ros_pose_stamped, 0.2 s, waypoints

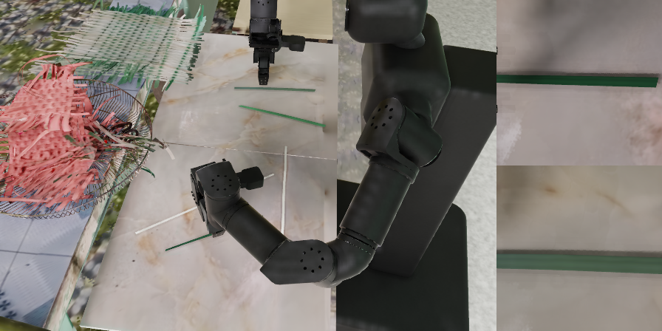R 342 -369 45, 0 0 -100, -9 100 0, 37. L 403 239 38, 0 0 -100, -50 87 0, 38. Camera 225 899 1110, 9 -63 -77, -99 -13 0
right_pose: {position: {x: 0.3420, y: -0.3692, z: 0.0449}, orientation: {x: -0.045, y: 0.999, z: 0.000, w: 0.001}}
right_gripper: {position: 0.0370}
left_pose: {position: {x: 0.4031, y: 0.2393, z: 0.0384}, orientation: {x: -0.258, y: 0.966, z: 0.000, w: 0.001}}
left_gripper: {position: 0.0378}

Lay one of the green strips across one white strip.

right_pose: {position: {x: 0.3424, y: -0.3691, z: 0.0445}, orientation: {x: -0.045, y: 0.999, z: 0.000, w: 0.001}}
right_gripper: {position: 0.0372}
left_pose: {position: {x: 0.4043, y: 0.2396, z: 0.0258}, orientation: {x: -0.254, y: 0.967, z: 0.000, w: -0.002}}
left_gripper: {position: 0.0253}
